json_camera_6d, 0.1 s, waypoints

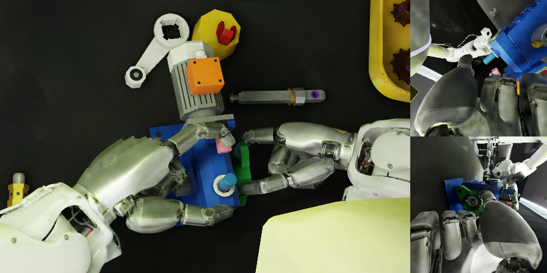R 52 58 886, -84 54 1, 31 49 -81, 48, tips -52 -69 200, -49 -129 201, -22 -77 100, -1 -79 92, 17 -86 81. L 17 51 762, 86 18 47, 3 -95 30, 71, tips -56 59 199, -55 142 200, -20 76 100, 0 78 94, 19 84 83. Camera 900, 24 -29 -93
{"right": {"position": [0.052, 0.058, 0.886], "rotation": [0.439, 0.685, 0.581, 0.307, 0.493, -0.814], "gripper": 0.048, "thumb": [-0.052, -0.069, 0.200], "index": [-0.049, -0.129, 0.201], "middle": [-0.022, -0.077, 0.100], "ring": [-0.001, -0.079, 0.092], "little": [0.017, -0.086, 0.081]}, "left": {"position": [0.017, 0.051, 0.762], "rotation": [-0.501, 0.245, 0.830, 0.032, -0.953, 0.301], "gripper": 0.071, "thumb": [-0.056, 0.059, 0.199], "index": [-0.055, 0.142, 0.200], "middle": [-0.020, 0.076, 0.100], "ring": [0.000, 0.078, 0.094], "little": [0.019, 0.084, 0.083]}}

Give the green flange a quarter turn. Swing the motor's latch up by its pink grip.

{"right": {"position": [0.053, 0.058, 0.890], "rotation": [0.380, 0.568, 0.730, 0.280, 0.682, -0.676], "gripper": 0.000, "thumb": [-0.052, -0.069, 0.200], "index": [-0.049, -0.129, 0.201], "middle": [-0.022, -0.077, 0.100], "ring": [-0.001, -0.079, 0.092], "little": [0.017, -0.086, 0.081]}, "left": {"position": [0.017, 0.050, 0.761], "rotation": [-0.501, 0.245, 0.830, 0.030, -0.954, 0.300], "gripper": 0.074, "thumb": [-0.056, 0.059, 0.199], "index": [-0.055, 0.141, 0.200], "middle": [-0.020, 0.076, 0.100], "ring": [0.000, 0.078, 0.094], "little": [0.019, 0.084, 0.083]}}
